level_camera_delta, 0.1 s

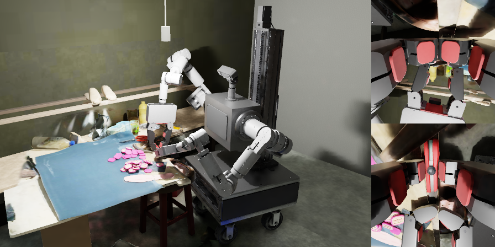R -173 841 1852, -11 99 -5, 90 12 41, 39. L -115 839 1790, -29 48 82, -94 0 -34, 1. Base. Camera 855, 0 34 94, 100 0 0

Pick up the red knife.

R500500500500500500505 L500500500500500500499 B500500500
